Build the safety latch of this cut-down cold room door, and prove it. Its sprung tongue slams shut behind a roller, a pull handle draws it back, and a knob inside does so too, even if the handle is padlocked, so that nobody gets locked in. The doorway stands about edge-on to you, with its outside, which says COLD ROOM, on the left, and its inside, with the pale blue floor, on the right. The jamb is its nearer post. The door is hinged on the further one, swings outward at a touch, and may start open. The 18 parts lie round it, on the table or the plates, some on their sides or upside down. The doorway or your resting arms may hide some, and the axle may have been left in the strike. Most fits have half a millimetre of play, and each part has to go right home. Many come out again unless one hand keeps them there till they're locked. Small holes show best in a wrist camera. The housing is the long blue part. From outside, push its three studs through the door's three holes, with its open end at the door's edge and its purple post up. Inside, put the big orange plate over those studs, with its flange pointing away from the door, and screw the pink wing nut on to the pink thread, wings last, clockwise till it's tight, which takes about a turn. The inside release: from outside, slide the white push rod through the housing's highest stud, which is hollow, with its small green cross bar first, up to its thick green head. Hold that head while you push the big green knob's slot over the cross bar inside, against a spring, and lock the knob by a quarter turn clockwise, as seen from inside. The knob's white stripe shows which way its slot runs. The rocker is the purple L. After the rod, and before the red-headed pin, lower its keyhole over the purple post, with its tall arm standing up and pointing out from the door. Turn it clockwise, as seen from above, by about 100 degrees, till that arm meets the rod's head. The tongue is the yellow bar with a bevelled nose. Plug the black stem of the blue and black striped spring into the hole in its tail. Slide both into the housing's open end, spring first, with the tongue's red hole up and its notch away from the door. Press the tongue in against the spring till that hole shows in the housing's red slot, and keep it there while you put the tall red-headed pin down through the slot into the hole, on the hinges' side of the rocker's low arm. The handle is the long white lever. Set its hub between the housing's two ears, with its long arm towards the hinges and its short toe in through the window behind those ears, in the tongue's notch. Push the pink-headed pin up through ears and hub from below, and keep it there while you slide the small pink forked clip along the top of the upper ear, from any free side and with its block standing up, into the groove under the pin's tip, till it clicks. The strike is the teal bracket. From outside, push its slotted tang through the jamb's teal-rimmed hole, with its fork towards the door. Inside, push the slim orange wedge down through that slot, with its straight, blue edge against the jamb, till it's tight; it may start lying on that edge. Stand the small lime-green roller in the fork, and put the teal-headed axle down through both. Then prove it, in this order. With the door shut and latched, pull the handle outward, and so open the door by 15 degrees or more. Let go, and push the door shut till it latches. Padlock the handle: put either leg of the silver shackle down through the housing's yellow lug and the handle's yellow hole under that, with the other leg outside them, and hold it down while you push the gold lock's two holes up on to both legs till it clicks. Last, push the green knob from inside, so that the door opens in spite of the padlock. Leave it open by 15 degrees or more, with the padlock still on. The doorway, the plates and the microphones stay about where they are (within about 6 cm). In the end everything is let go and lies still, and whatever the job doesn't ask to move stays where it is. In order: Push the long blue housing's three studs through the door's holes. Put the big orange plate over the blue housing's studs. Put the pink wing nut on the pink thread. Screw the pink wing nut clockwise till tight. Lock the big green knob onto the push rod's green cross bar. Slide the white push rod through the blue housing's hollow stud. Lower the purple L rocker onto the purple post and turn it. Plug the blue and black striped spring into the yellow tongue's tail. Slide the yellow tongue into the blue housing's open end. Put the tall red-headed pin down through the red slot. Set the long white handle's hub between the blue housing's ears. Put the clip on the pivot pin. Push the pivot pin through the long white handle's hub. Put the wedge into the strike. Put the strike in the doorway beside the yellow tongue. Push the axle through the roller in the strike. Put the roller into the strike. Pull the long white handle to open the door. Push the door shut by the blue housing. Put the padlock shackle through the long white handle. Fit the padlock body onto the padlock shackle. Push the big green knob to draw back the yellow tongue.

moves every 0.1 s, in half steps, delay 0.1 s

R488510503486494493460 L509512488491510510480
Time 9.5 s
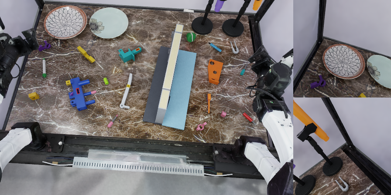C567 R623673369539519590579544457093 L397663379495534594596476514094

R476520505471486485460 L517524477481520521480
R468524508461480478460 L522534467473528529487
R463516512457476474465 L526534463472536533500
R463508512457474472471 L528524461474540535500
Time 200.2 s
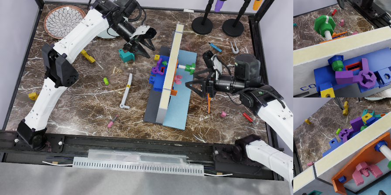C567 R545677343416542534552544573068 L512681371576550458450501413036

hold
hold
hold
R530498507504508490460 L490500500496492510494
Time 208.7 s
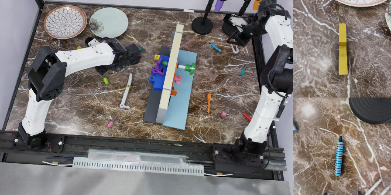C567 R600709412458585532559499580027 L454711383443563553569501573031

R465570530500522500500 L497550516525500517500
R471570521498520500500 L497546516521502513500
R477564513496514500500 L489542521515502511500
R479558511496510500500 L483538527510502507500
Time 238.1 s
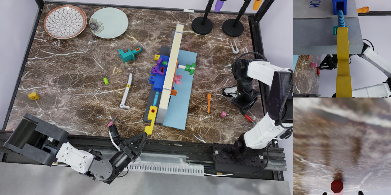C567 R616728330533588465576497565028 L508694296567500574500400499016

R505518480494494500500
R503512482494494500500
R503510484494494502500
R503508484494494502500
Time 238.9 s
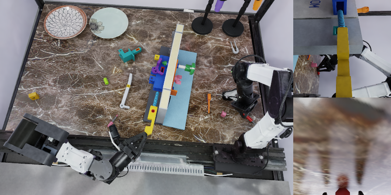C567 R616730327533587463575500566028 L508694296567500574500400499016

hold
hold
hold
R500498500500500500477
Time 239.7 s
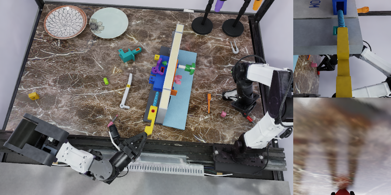C567 R617730327533587463575500567012 L508694296567500574500400499016

R500498500500500500494
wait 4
R494472490496500502490 L502500506
R487444481492502506490 L502498510
R485438481492502506490 L503498512
R468430500505500512490 L505498514
R451432512513498517490 L505498514
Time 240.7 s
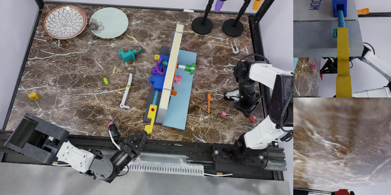C567 R616725325533586462575501567012 L508694298566500575500400499016

R451446512513498517490 L506498510
R441446521519498519490 L506498510
R435446523521496523490 L506498510
R431446527523496523490 L506498510
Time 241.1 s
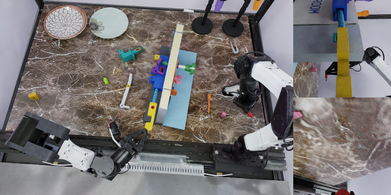C567 R611716327529591471572500570012 L509694300566500576500400499016

R423440530525496527490 L505498512
R421438526526496531490 L505498512
R421442522522496531490 L503498512
R419440524522496533490 L502498508
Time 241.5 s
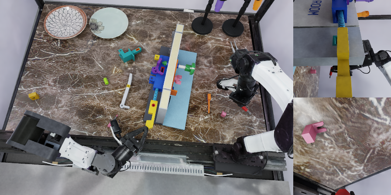C567 R601708332521596484567497574012 L509694302565499576500400499016

R417438528522496535490
R419442530522496533490
R417440532522496535490
R415438532522494537490
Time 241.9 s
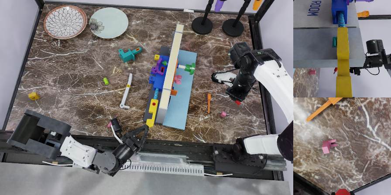C567 R592700335510599496563497577012 L510694303566499575500400499016

R417438532522494537490
R414434534522494539490 L498494500
R410432534522494541490 L498492500
R414434534522494541490 L498494500
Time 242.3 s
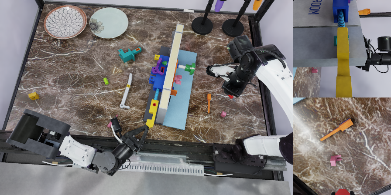C567 R583692339497600505560498580012 L510694303567500574501400499016

R410430534522492543490
R408426535522492545490
R406424539522492545490
R402422541524490547490
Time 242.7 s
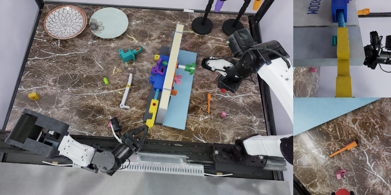C567 R574684341483598511556500583012 L509693303567500574500400500016

R398420541522488547490
R402424541520488547490
R396424545522486549490
R392430547521484551490
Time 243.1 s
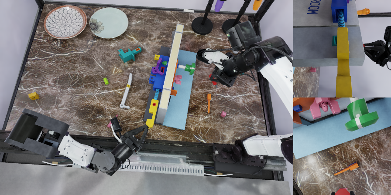C567 R564675345468593518551501586012 L509693303567500574500400500016

R400438543518486547490
R392434545520482549490
R386432546523482553490
R400438541520484547490
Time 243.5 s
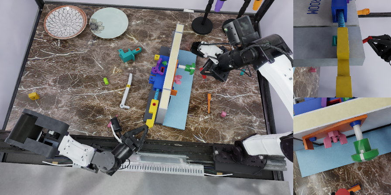C567 R554670348453586521545503589012 L509693303567500574500400500016

R394440543521482551490
R390442545521478553490
R376448548523474557490
R372458546523472559490
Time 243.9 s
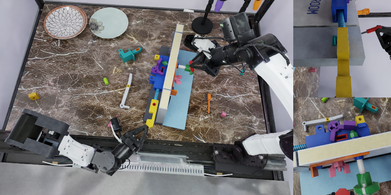C567 R543665352439576523539503592012 L509693303567500574500400500016

R384466540523472555490
R398464537523474551490
R413462532522478543490
R423464526520480539490
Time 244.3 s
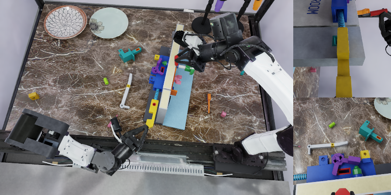C567 R531665357425562522530502595012 L509693303567500574500400500016

R437482517516482531490
R447498515511484527490
R458516510507488522490
R464520506505490518490
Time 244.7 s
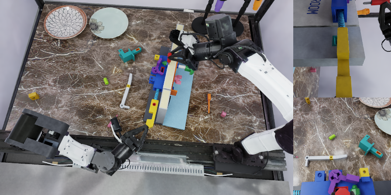C567 R526667360419555522525499597012 L509693303567500574500400500016

R468516502505490516490
R470506501505490516490
R472506501505492516490
R476510499501492512490
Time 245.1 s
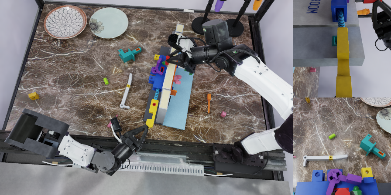C567 R525672360418554521525499597012 L509693303567500574500400500016

R476508499501492512490
R476502501501492512490
R476504501501492512490
R476504501501492512490
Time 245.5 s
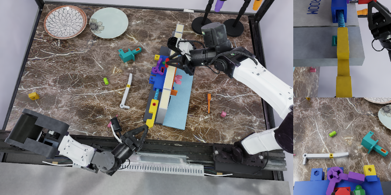C567 R525675360419554521525500597012 L509693303567500574500400500016

R476500499503492512490
R476494499503492514490
R476490499503492514490
R478490499501492512490
